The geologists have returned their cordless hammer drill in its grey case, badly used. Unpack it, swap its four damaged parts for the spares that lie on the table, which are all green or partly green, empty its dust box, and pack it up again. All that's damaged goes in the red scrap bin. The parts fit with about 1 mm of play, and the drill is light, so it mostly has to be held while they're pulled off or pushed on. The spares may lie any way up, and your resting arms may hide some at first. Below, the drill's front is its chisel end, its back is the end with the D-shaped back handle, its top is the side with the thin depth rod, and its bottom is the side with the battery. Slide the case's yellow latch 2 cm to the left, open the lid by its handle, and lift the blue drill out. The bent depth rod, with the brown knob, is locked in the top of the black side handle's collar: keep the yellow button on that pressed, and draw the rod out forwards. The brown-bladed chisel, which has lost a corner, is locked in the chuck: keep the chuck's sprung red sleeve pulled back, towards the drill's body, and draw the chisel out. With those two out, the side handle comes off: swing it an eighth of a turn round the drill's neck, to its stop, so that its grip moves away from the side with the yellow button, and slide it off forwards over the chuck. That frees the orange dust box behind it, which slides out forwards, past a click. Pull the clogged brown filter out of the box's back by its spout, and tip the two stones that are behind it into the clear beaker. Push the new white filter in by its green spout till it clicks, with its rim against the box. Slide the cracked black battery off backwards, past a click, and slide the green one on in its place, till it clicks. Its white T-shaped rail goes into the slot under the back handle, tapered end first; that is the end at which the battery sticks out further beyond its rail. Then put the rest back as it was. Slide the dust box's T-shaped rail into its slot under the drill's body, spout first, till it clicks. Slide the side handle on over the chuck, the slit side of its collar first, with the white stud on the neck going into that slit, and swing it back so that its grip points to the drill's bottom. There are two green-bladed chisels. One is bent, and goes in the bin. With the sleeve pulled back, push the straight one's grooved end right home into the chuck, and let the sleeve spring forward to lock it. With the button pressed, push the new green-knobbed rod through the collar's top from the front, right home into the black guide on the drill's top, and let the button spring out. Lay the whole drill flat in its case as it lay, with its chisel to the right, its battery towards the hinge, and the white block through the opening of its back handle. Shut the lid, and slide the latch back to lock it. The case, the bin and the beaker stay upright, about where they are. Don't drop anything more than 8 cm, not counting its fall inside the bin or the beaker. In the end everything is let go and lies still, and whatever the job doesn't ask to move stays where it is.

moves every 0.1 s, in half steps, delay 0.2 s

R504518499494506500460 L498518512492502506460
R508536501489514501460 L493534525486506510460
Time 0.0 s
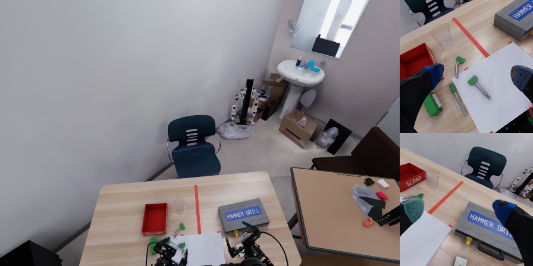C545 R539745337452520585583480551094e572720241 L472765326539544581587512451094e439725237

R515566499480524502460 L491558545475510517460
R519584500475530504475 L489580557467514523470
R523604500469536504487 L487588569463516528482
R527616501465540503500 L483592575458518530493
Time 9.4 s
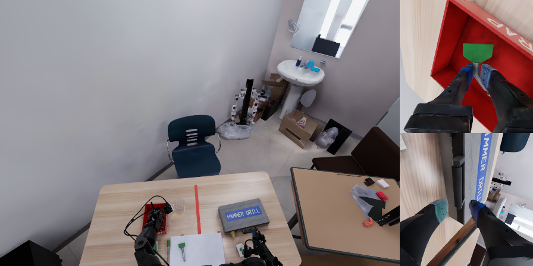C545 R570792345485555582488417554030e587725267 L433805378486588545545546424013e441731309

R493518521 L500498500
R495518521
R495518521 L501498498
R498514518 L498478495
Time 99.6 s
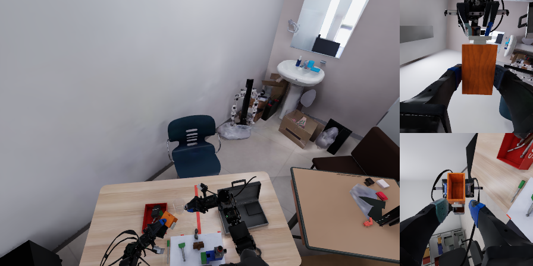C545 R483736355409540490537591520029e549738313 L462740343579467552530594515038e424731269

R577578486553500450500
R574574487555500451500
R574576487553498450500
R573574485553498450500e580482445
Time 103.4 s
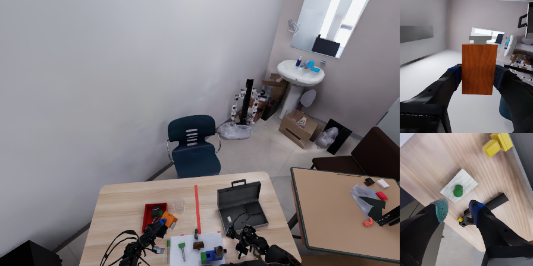C545 R555799332502600501547498589029e585727290 L462740343579467552530594515038e424731269

hold
R501512498499498502500 L513502492489508496490
R504522495 L526504486479516493490
R506530494 L545506473466528488490
R504534495 L553506468456536487490
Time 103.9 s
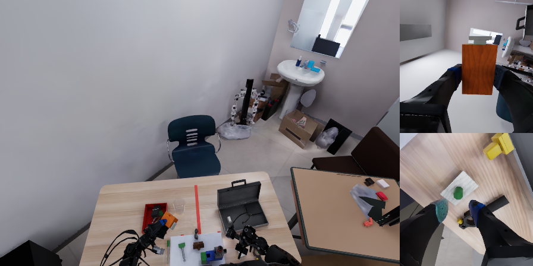C545 R555801331501600501546499589029e585728290 L464741342581468550532594507038e423730269

R501530496 L564508463450542485490
R501524496 L566508461449542483490e500500506
R503514499500500500478 L568506462449542483490
R500506500500500500478 L568504462449542483490
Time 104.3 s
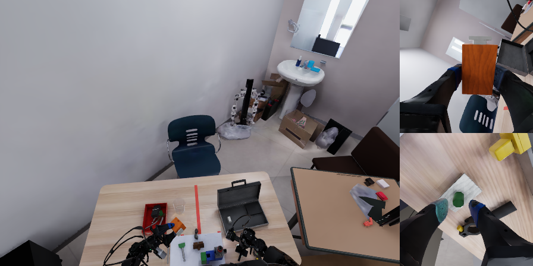C545 R555807331501600501546499589029e584730290 L475743335589475537539585465038e422729270

R502500501501498498489 L570504463449542483490
R502500501501500498492 L568506462449542483490
R502500501501500498492 L568506462449544483490
R500500500500498500492 L568506462447544482490
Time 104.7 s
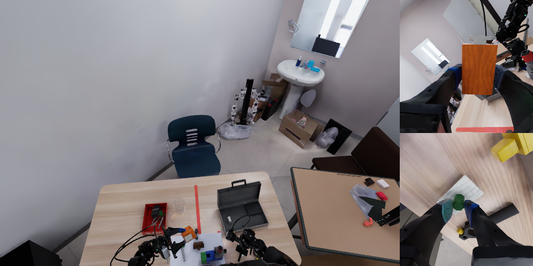C545 R555807331500600501546499589016e583730290 L488745327595474519531560427038e424731272

L562504466451538483490
L557508469456536485490
R502478501 L542506476468526489490
R503456499 L529504484479518493490
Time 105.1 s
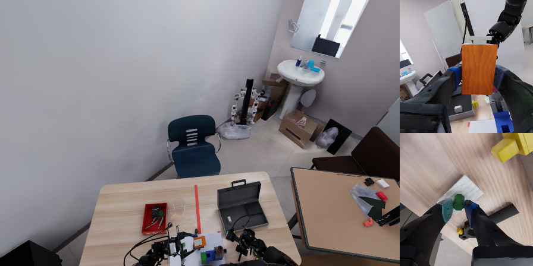C545 R555807331500600501545499589016e583730290 L499745321594467504515531406038e428735276

R499428508509492510490 L513502494491508497490e494492523
R501414517517484518490 L506500500e489486526
R500414523526474530490 L500504500
R496422524529468538490 L497504501
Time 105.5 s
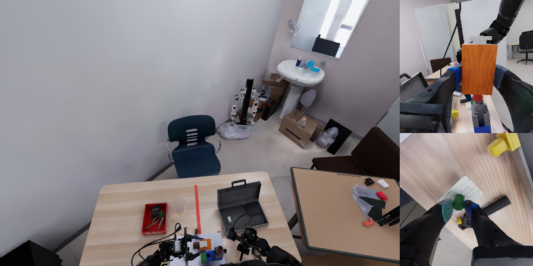C545 R556796332496600506540496591015e589723288 L504745318592462498506517402038e430737280

R501432522528468535490
R502436520527470532490
R502440520526470530490 Le490486516
R504440518524472529490 Le489486520
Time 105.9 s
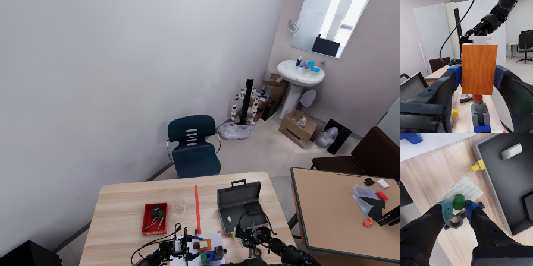C545 R555782336467592522522485596015e596707285 L504746318593462498505518402038e429736281

R504442518524474529490
R506442519526474530490
R492438510530470536490
R485438501533466539490
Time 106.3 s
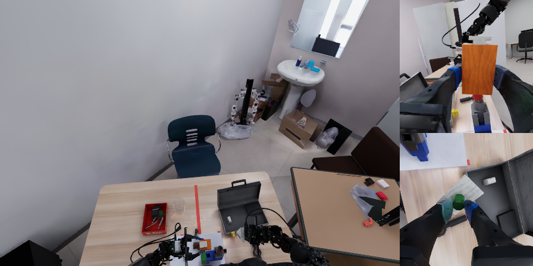C545 R553770339442577527506471596015e597698285 L504746318593462498505518402038e428735283

R465442479534462541490
R453448465536462544490 Le494490513
R440450452535460546490 Le494490513
R435450450536460548490
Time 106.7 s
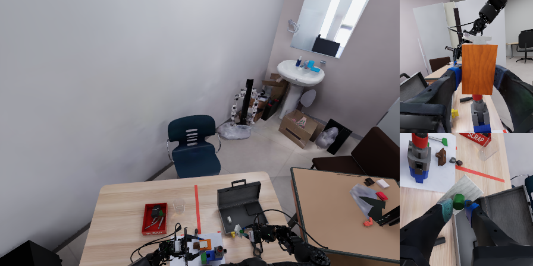C545 R547757335416549524493447584015e597697285 L504746318593462499506518402038e428734284

R433450450536460548490
R435450450537460546490
R437456462531468538490
R438464472525476532490
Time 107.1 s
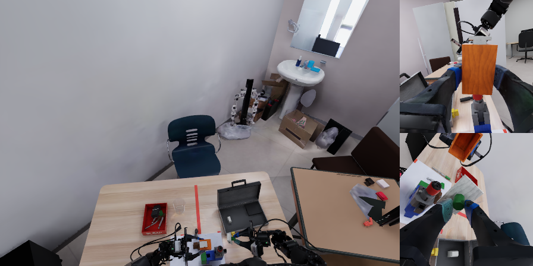C545 R535750325402519507491428568015e597704284 L504746318593463498505518402038e427734285

R444476485513488519490
R451486494506496508490
R475494500
R490492499
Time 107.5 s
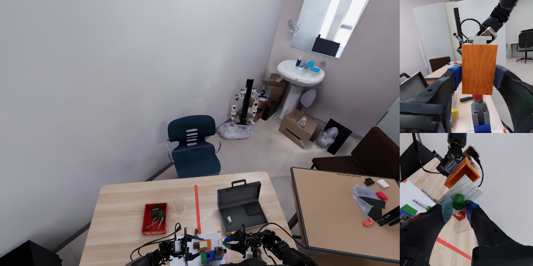C545 R524745320400502495495418557015e594712284 L504746318593463498505518402038e427734285

R499494502
R499496502
R499496502
R499496502
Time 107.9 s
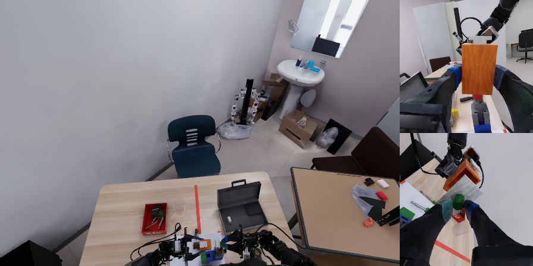C545 R522745320400502494495417556015e594714284 L504746318593463498505518402038e427733285

R499496502
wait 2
R492498499499498502490
R484498499499494504490
R479498499499494504490
R482498498499494504490
R491500497
hold
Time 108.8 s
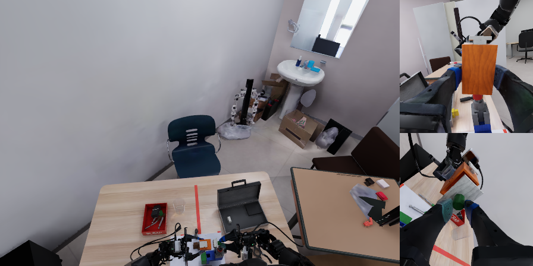C545 R519744320400500491495418557015e593716285 L504746318593463498505518402038e427733285

hold
hold
R494502498
R489502496
R491502497
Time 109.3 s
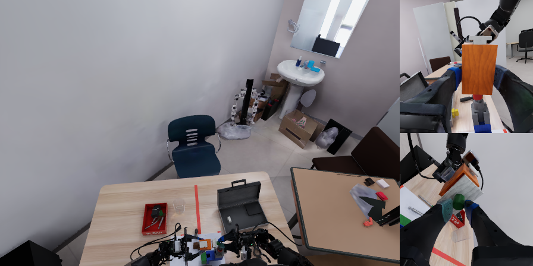C545 R518744319400499490495418557015e593717285 L504746318593463498505518402038e427733285

R491500497
R486500497
R488500498
R487498500
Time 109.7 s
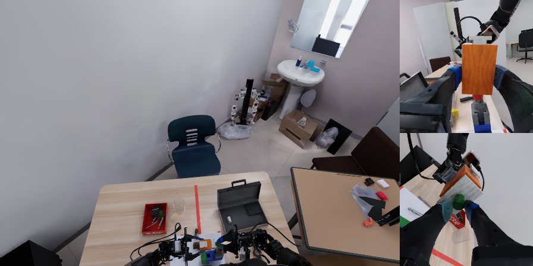C545 R516744319400499490495418557015e592718285 L504746318593463498505518402038e427733285

R485500499
R488500498
R486498497
R486498497
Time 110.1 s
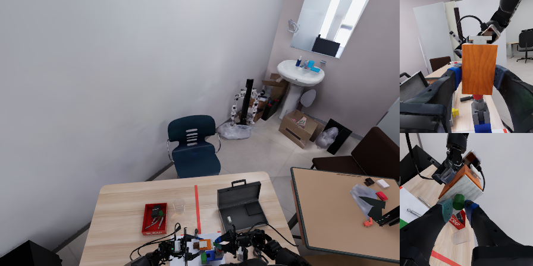C545 R514745319400499491495418557015e592719285 L504746318593463499506518402038e427733285

R491498497
R495498496
R495496496
R495496496
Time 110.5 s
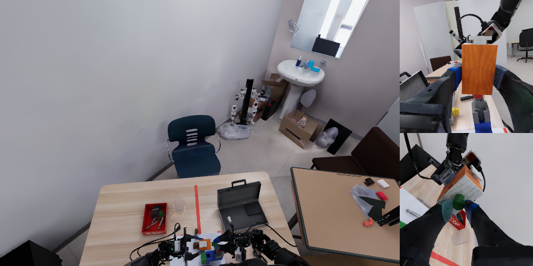C545 R513745319400500491495418557016e591720286 L504746318593463499506518402038e427733285

R495496496
R500500500500500500490
hold
hold
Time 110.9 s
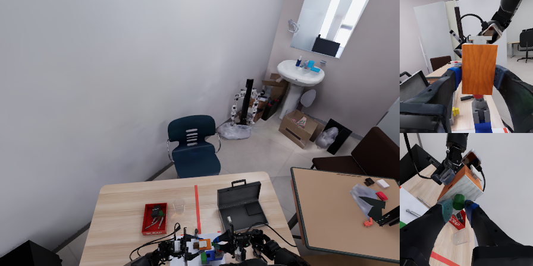C545 R513745319400500491495418557016e591720286 L503746318593463499506518402038e427733285

hold
R500500500500500500519
R500500500500500500519
R502500501500500500515
R504500501
R524502504
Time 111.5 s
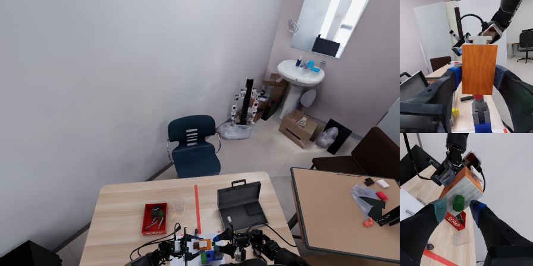C545 R512745319400500491495418557033e591719286 L504746318593463499506518402038e427733285

R542502506
R559510512490504492500
R565514514479506488500
R559524512460510480531 L500506500497498514490
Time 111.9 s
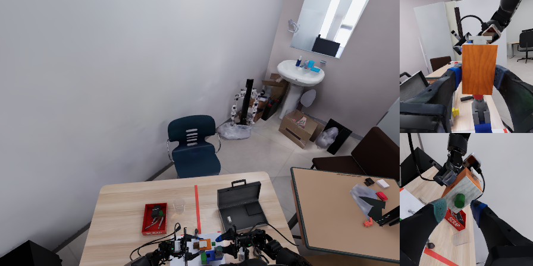C545 R518744319401500489494419558033e593717285 L504746318593463499506518402038e427733285

R551530511446512473531 L498512499495498528490
R545550509438512470518 L494518498491496545490
R545570509436514470500 L494522500491494558490
R545598511442514472500 L494518498493496559490
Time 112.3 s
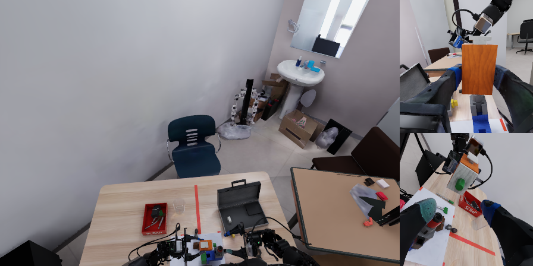C545 R528750321401512493487445583063e594713285 L504750318598482502504514401038e423729283

R541616510448512474500 L495516496491496556490
R537616509453510478500 L497516497492496554490
R535606510457512479500 L495516496493496552490
R512580508469510485500 L497514497493498551490
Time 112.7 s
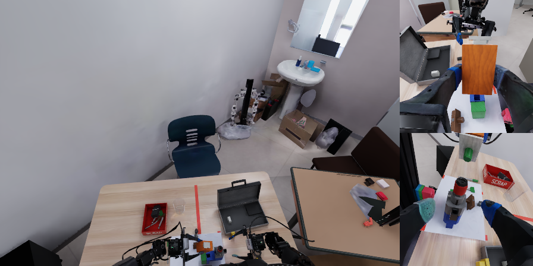C545 R535770322404527493488482598063e591719288 L503756318597525506504509400038e418721281

R490560503480506489500 L496514499496498549490
R477534500491502495500 L497514501496496547490
R472522497 L498514499495496547490
R484510499e500496513 L501512498495496547490
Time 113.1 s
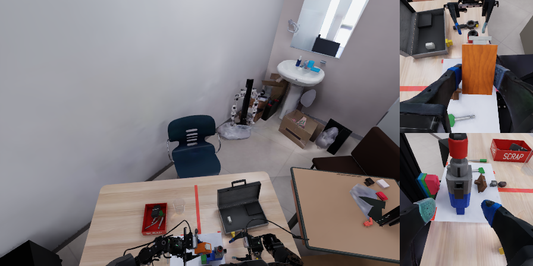C545 R535782323405532492491498600063e587726291 L501759318583555506504505400038e417718284

R492504499e503490516 L500514500494496549490
R503504499 L501518498491496550490
R508502503 L503520499493496552490
R506502502 L518536502495498539490
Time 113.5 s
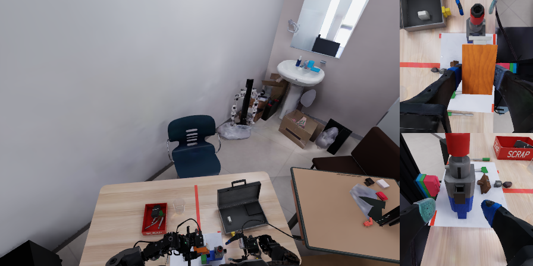C545 R531784322406532491490499600063e585727293 L500764318554584505507501400038e423723294

R506502502 L533550503497500522490
R504502501 L528552503495498513490
Re504490512 L525542502496498505490e535536497
Re504490512 L512526502e518526489
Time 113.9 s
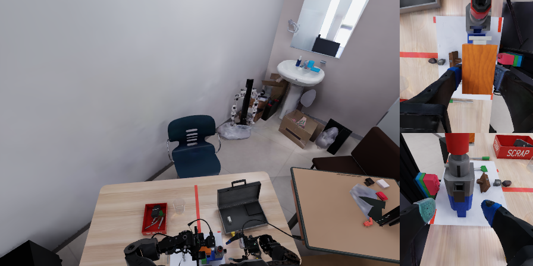C545 R532784323406533491491499600063e586726293 L505770319538592504507502400038e433728304

L503512497
hold
hold
hold
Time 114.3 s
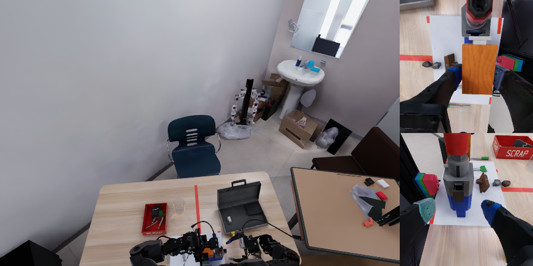C545 R532784323406533492491499600063e586725294 L507774318536593502508500400038e436732303

hold
hold
hold
hold
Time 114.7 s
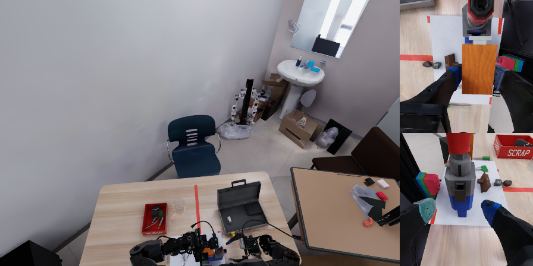C545 R532784322406533491490499600063e586725294 L507774318536593503508500400038e436732303

hold
R484504499499506502500
R468508493497510503500
R451512488497506503500
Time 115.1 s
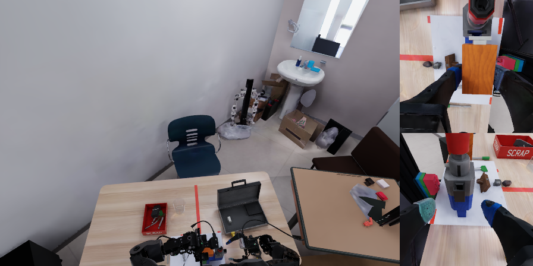C545 R532785323406533493492499600063e586725294 L507774318536593503508500400038e436732303

R442514491
R447510495
R460508495
R477502499499500502467
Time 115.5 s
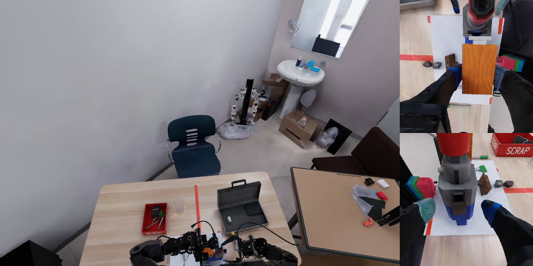C545 R523788322406533496495500600063e584728293 L507774319536593503508500400038e436732303

R488498498499500502467
R496498499499500502479
R496498499499500502487
R496498499499500502487
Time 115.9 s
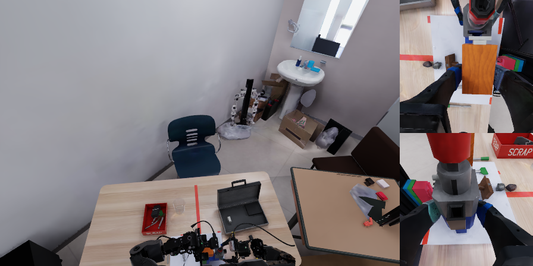C545 R521789322406533496496500600044e583730293 L507774319536593503508500400038e436732303

R496498499499498502487
R496498499
R496498499
R496498499
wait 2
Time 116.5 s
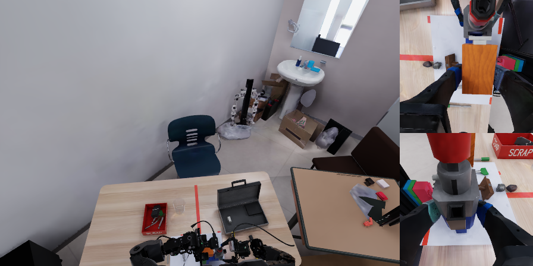C545 R520789321406533495495500600044e583730293 L507774319536593503508500400038e436732303

hold
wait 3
L507504498498500499490
L513510498496502501490
L511508499
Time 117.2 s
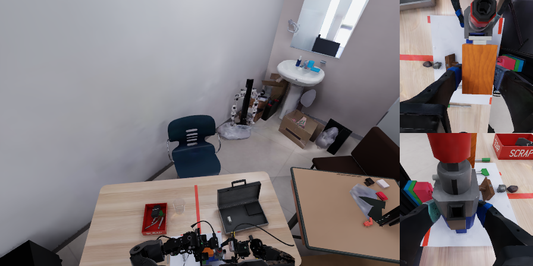C545 R520789321406532495495500600044e583730293 L507775319536593503508500400038e437732303

L503504499
hold
hold
L499506496
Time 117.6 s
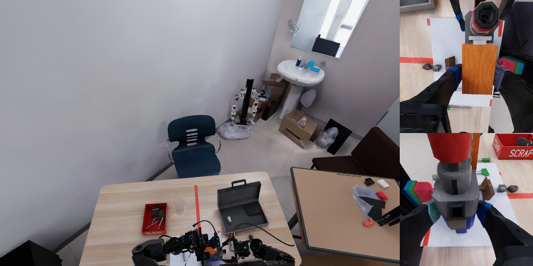C545 R520789321406532495495500600044e583730293 L509775319536593502508499400038e438733304

L500512494
L500512494
L500514494
L501514498e504516482
L499512497e505516480
L501512498
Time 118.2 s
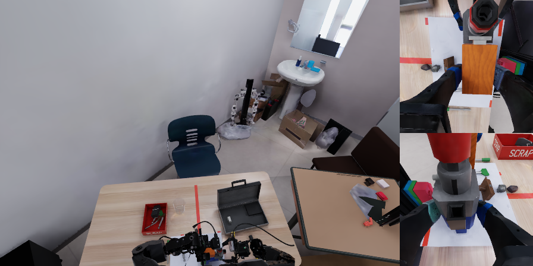C545 R520789321406532495495500600044e583730293 L508778318536593501506499400038e438734303

L500514500
L500512500
L500512500
L500514500
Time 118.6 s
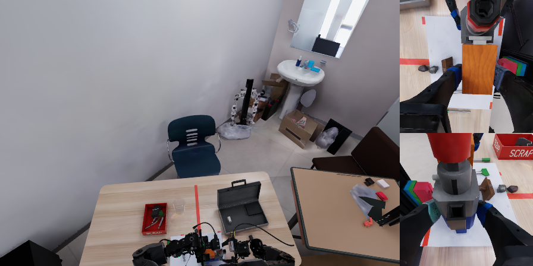C545 R520789321406532495495500600044e583730293 L509780318536593501507498400038e439736301

L501510498e503510486
L501504498e504510489
L499502497
hold
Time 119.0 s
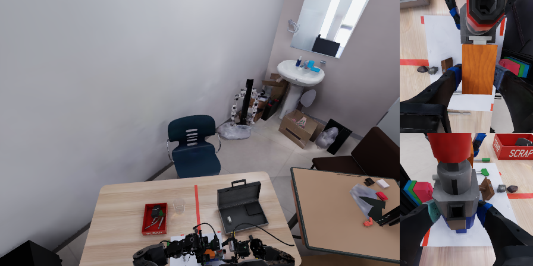C545 R520789321406532495495500600044e583730293 L509782318536593501507499400038e439737300

hold
L496504499
L492508497499500504490
L494514498
L494518498
L494514500
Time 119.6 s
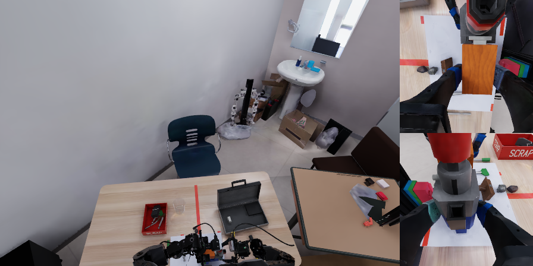C545 R520789321406532495495500600044e583730293 L509782318536593501507498400038e439737299

L494514498
L494518498e505512485
L494516498e506512483
L491518495498498506490
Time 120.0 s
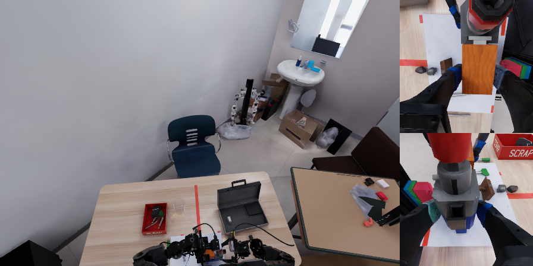C545 R520789321406532495495500600044e583730293 L509784318536593502507499400038e440738298

L492518499
L492516499
L492516499
L492518499
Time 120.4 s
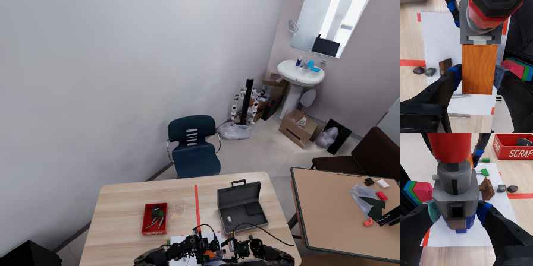C545 R520789321406532495495500600044e583730293 L508786318536593501508498400038e440739296

L492518499
L500500500500500500490
hold
hold
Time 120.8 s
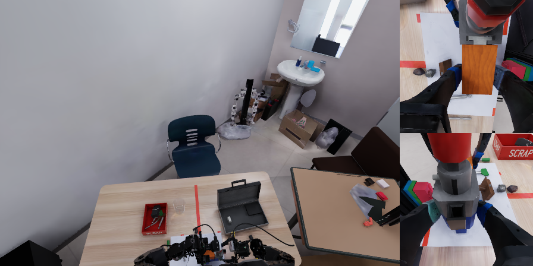C545 R520789321406532495495500600044e583730293 L509787319536593501507499400038e441740296

hold
L498502499500500500523
L498500499500500500523
L498500499500500500517
hold
L492480499
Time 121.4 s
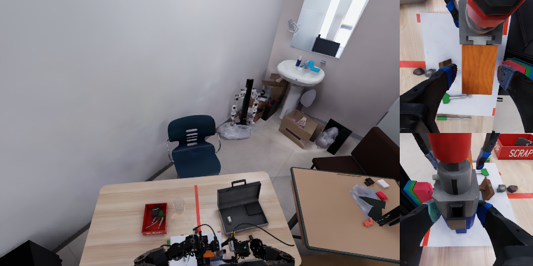C545 R520789321405532495495500600044e583730293 L509787319536593501507499400059e440739296

L485458499
L481444513502486501500
L477438530504472501500
L478448545504452501500
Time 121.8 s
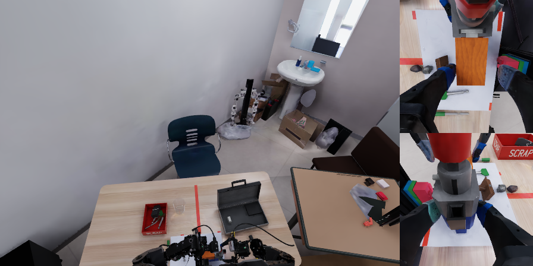C545 R520789321405532495495500600044e583730293 L506783317535594500508497400059e439739296

L479458561506438502500
L480476565503430503481e504488525
L486484565501428503481e508486532
L481506568499430504488
